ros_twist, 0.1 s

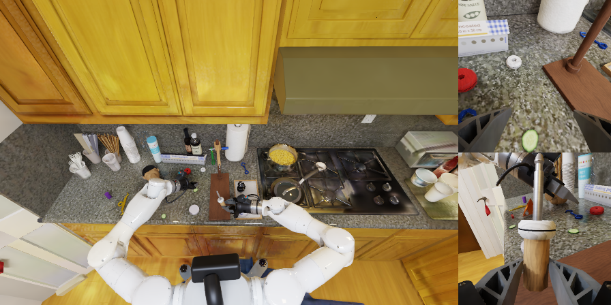R 442 -29 108, 28 92 -26, 92 -33 -21, 23. L 612 148 96, 56 -52 -65, -56 -81 17, 63. Camera -87 -37 1111, 67 -4 -74, -6 -100 -1

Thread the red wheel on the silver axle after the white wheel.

right_twist: {linear: {x: 0.000, y: 0.000, z: 0.000}, angular: {x: 0.00, y: 0.00, z: 0.00}}
right_gripper: {position: 0.000}
left_twist: {linear: {x: 0.203, y: 0.138, z: -0.092}, angular: {x: 0.30, y: -0.05, z: 0.95}}
left_gripper: {position: 0.064}
